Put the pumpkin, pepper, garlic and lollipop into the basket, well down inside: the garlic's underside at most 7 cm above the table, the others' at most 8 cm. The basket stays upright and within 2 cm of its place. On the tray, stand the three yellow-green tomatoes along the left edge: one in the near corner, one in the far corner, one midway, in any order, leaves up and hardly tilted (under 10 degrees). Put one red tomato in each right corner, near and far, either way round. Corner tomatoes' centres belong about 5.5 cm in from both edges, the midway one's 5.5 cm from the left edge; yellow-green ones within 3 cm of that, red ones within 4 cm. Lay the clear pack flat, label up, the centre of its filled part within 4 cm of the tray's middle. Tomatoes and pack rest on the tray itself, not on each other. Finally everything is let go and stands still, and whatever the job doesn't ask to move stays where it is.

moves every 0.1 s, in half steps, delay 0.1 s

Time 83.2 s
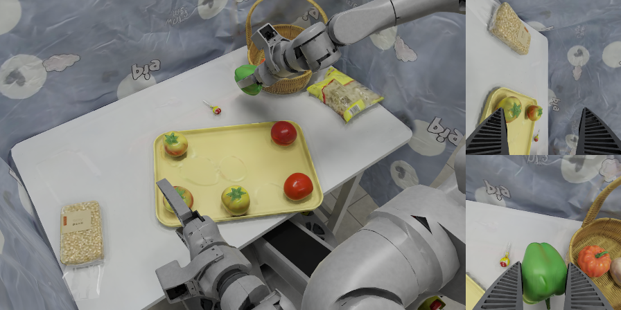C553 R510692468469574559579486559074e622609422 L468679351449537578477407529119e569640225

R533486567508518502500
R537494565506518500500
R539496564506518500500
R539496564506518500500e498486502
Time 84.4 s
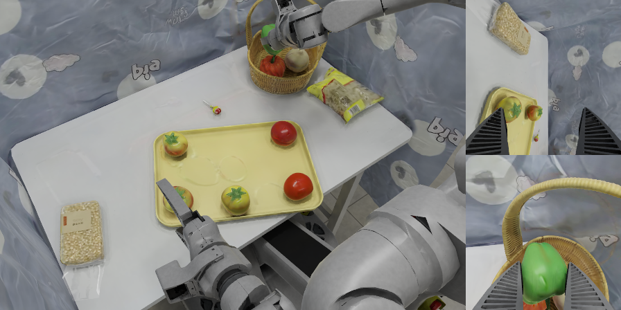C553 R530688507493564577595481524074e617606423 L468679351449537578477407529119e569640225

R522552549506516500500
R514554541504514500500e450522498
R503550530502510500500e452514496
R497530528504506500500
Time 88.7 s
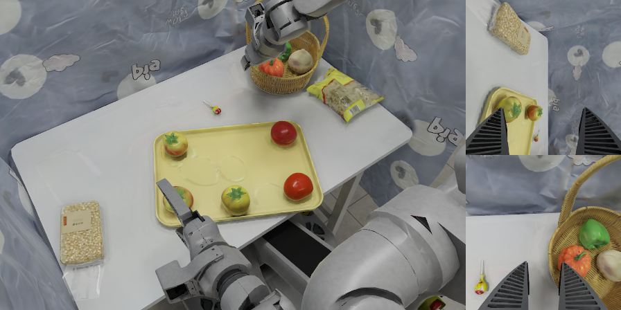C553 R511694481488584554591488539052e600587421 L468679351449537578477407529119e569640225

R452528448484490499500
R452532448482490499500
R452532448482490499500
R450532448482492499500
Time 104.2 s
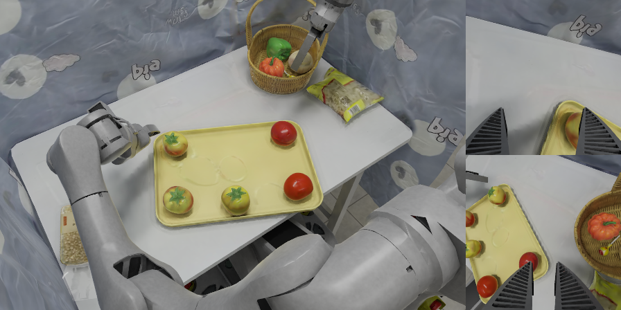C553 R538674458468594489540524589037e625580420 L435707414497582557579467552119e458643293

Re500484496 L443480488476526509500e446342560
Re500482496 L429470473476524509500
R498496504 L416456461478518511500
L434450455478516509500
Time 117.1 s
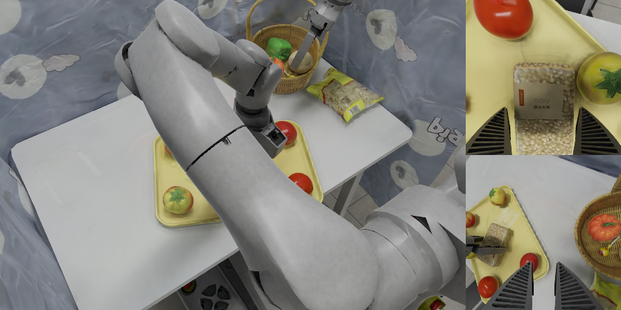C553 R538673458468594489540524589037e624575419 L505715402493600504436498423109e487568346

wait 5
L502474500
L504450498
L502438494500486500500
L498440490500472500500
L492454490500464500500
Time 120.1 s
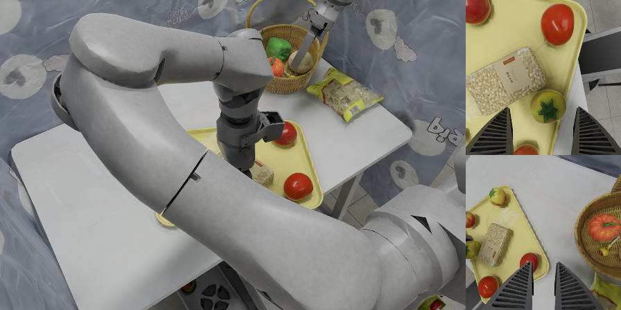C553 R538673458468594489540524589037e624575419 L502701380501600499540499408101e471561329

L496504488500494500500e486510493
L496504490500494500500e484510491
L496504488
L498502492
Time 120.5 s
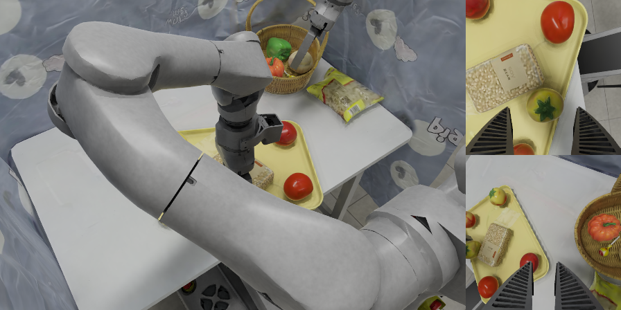C553 R538673458468594489540524589037e624575419 L501701378501600499543498410101e469563328

L498500496
hold
hold
hold
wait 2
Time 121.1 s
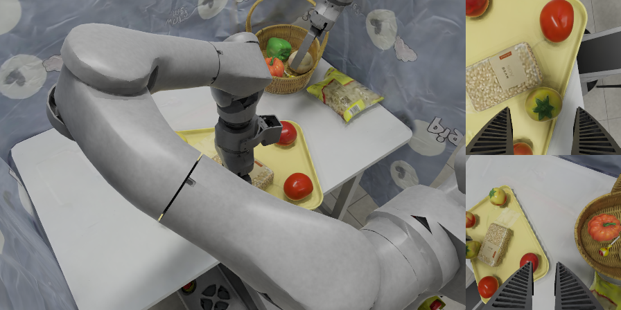C553 R538673458468594489540524589037e624575419 L501702378501600498544498410101e469564328

hold
L500518500500494500500
L500534500500492500500
L500548496500492500500
L502552496500494500500
L502548496
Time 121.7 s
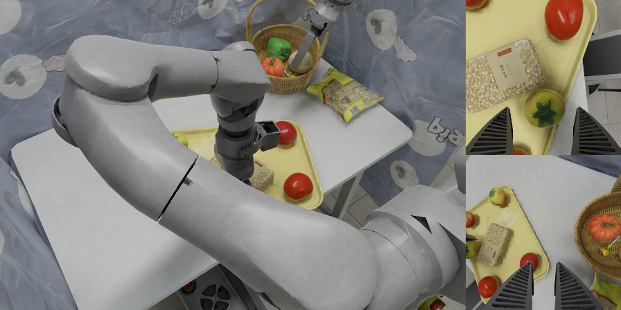C553 R538673458468594489540524589037e624575419 L501708378501600499548499412101e468568330

L502544496
L500528496498500500495
L500512500500500500495
L500504504500500500492
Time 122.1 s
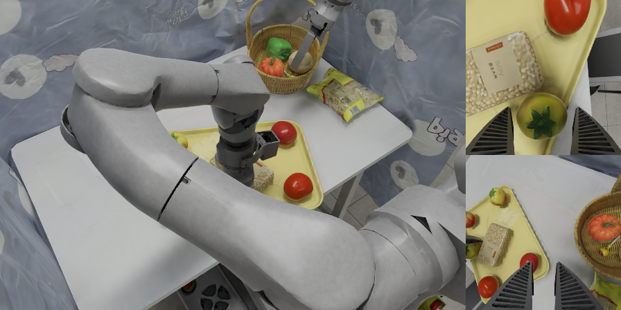C553 R538673458468594489540524589037e624575419 L501715377501600498549498413097e467573333

L500502502500500500492
L500502500500502500492
L500502500500502500492
L500500500500500500492
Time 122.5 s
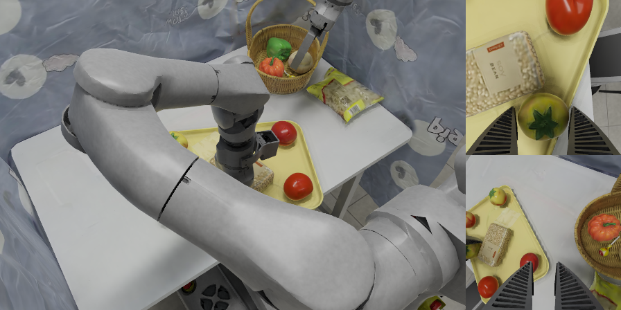C553 R538673458468594489540524589037e624575419 L501715377501600498549498413082e467573333

L500500500500500500492
L500500500500500500492
L500500500500500500495
L500500500500500500495
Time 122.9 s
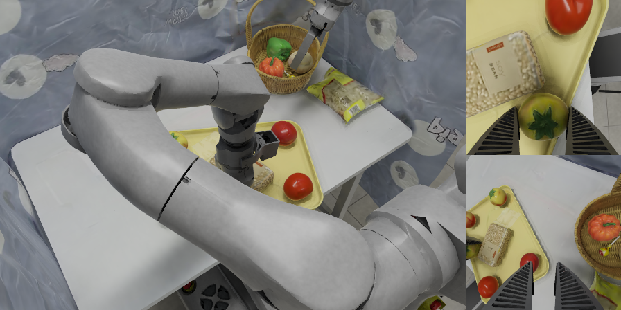C553 R538673458468594489540524589037e624575419 L501715377501600498549498413079e467573333

L500482500500500500506
L500464500
L494456504
L484454509
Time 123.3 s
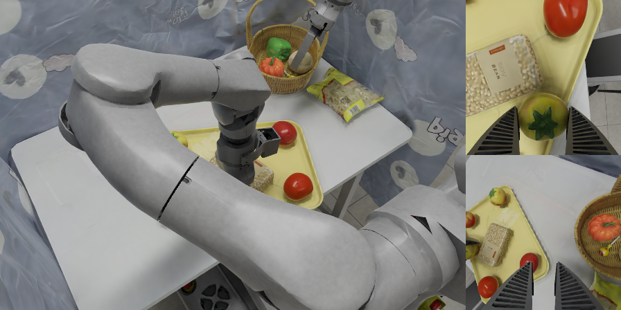C553 R538673458468594489540524589037e624575419 L502711377501600498549498413079e468571332

L488472508
L492488508
L498496504
L498496502
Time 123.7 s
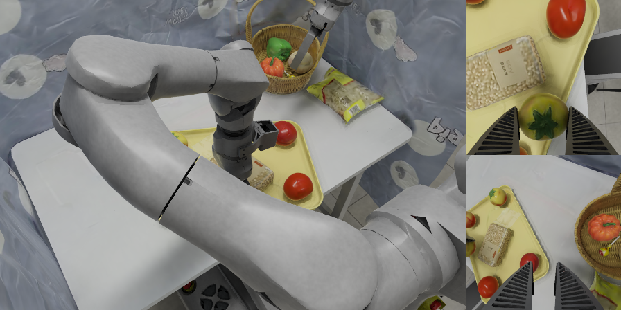C553 R538673458468594489540524589037e624575419 L500707378501600498549498413079e468568330

L498496502
L498496504
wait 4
L480494511500494500500
L461488522500490500500
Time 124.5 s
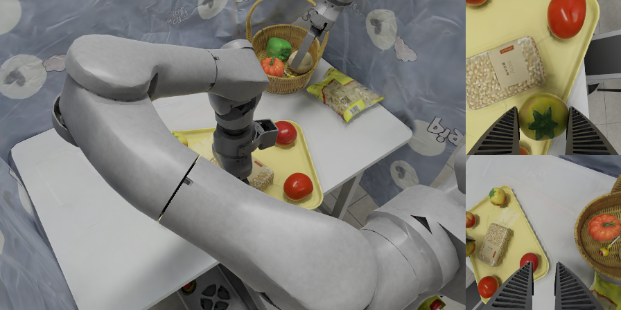C553 R538673458468594489540524589037e624575419 L500706378501600498550498413079e468567330

L445490532502488500500
L441492536502486498500
L439496536500484498500
L439498536500484500500
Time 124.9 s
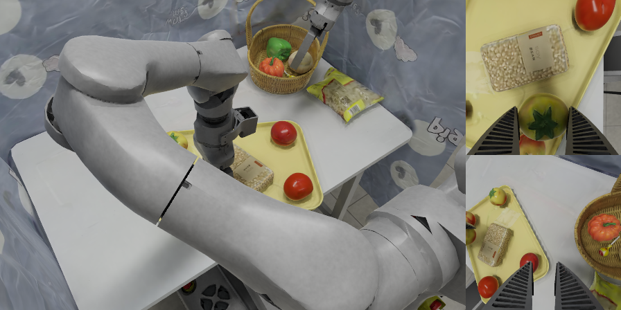C553 R538673458468594489540524589037e624575419 L487704386501600499558498419079e467567329

L439502536500486500500
L441506534500486500500
L443510534500486498500
L443512532500486498500
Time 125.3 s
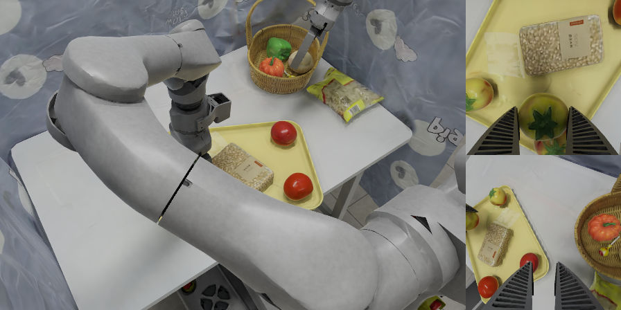C553 R538673458468594489540524589037e624575419 L476703392501600499566499425079e467568330

L467510517500490500500
L475516515500494500500
L469522517498494500500
L467522517498494500500
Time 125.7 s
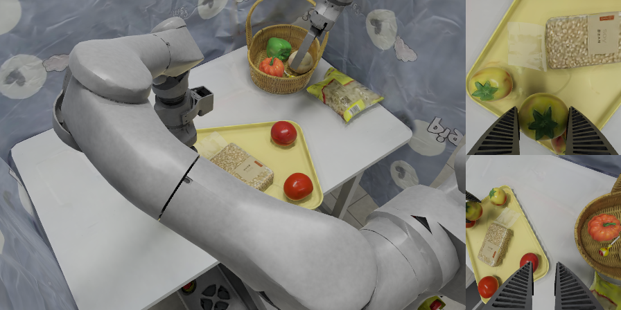C553 R538673458468594489540524589037e624575419 L467705397501600500571499430079e468571332

L484516509e494522506
L496522500e492522502
L500530494
L498528496
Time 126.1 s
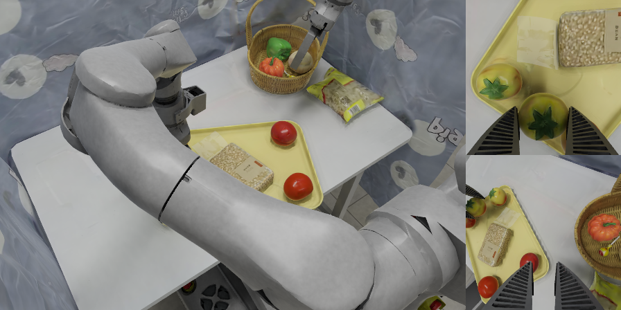C553 R538673458468594489540524589037e624575419 L464708400501600499572499431079e468575334

L498524500
L498520500
L498518500
L498518500
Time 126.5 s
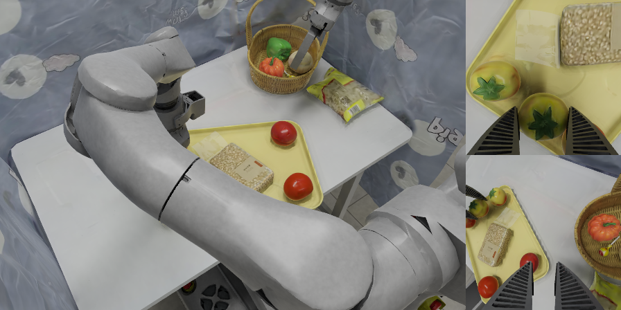C553 R538673458468594489540524589037e624575419 L464711399501600499573498431079e467578335

L500518500
L500516500
L498514500
L498510500500500500517
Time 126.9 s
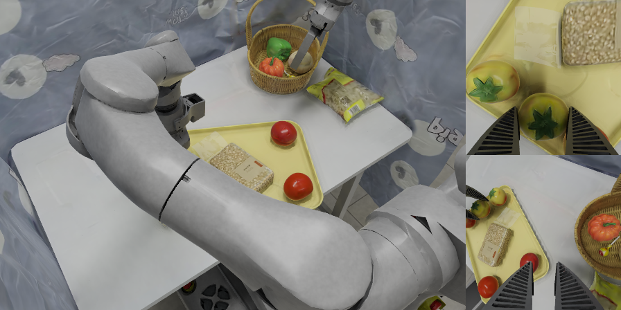C553 R538673458468594489540524589037e624575419 L464713400501600499573498431079e467579336

L500508500500500500517
L500506500500500500511
L500506500
L502506500
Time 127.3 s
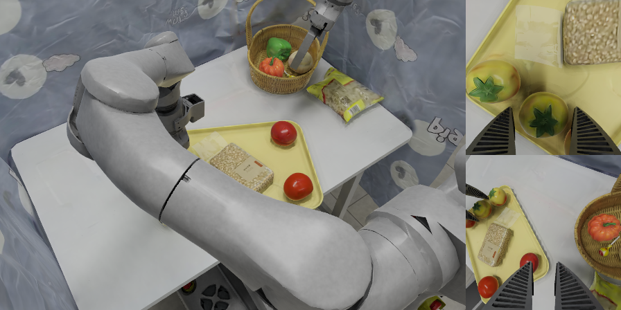C553 R538673458468594489540524589037e624575419 L463714400501600499573498431094e467579336

L502506498
hold
hold
hold
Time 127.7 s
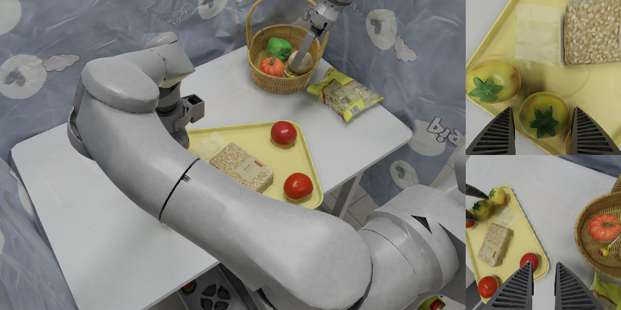C553 R538673458468594489540524589037e624575419 L463714400501600499573498431094e468579336

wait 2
L502478500
L500458500
L496424500
L496404500
L494392502
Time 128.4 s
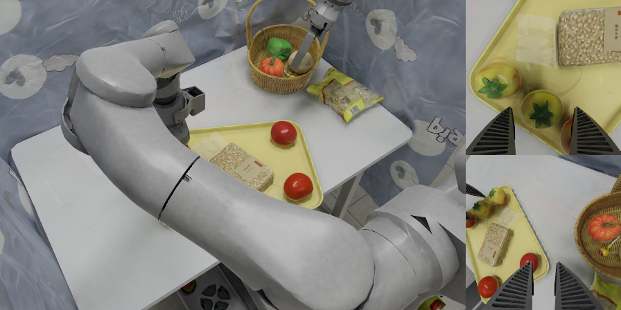C553 R538673458468594489540524589037e624575419 L464705399502600499572498431094e468574334

L494392502
L494432502
L494472502e496490488
L496494498e492502492
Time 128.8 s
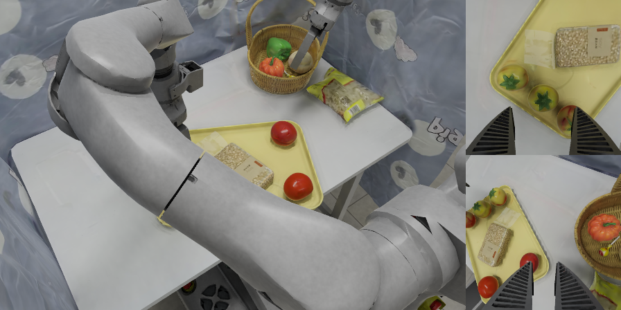C553 R538673458468594489540524589037e624575419 L464689400501600499572498431094e469565330

hold
hold
hold
hold
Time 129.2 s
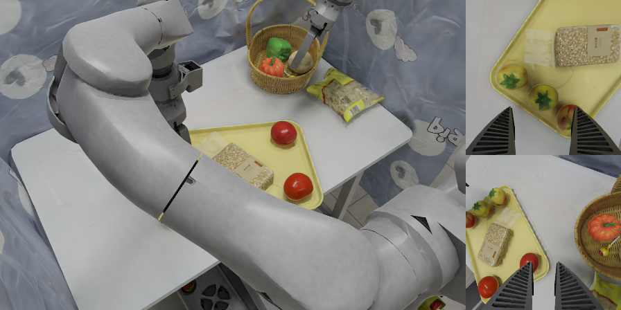C553 R538673458468594489540524589037e624575419 L464689400501600499573498431094e469565329

hold
hold
hold
hold
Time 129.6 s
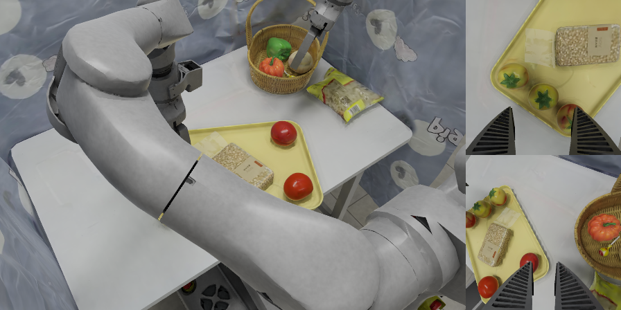C553 R538673458468594489540524589037e624575419 L463689400501600499573498431094e469565329

hold
hold
hold
hold
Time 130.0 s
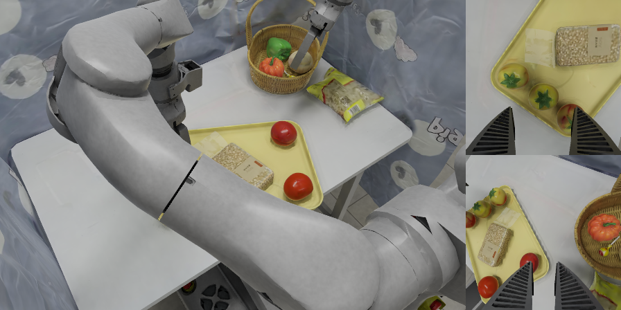C553 R538673458468594489540524589037e624575419 L463689400501600499573498431094e469565329

hold
hold
hold
hold
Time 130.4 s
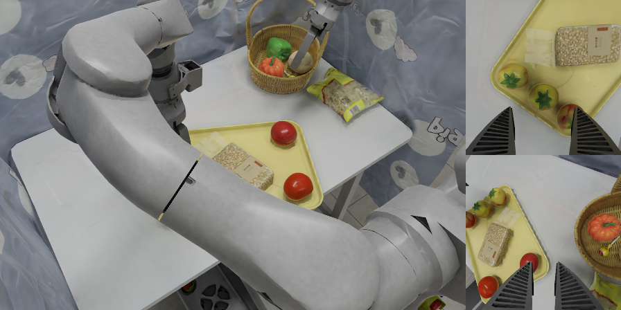C553 R538673458468594489540524589037e624575419 L463689400501600499573498431094e469565329

hold
hold
hold
hold
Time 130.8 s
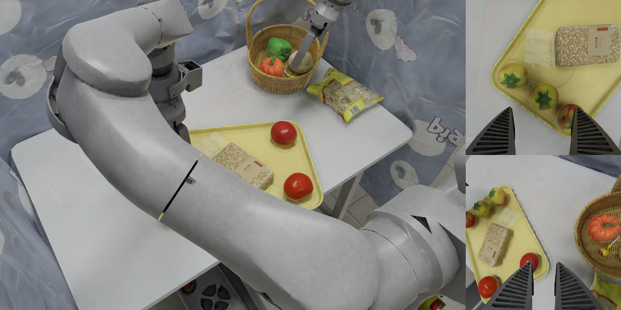C553 R538673458468594489540524589037e624575419 L463689400501600499573498431094e469565329

done
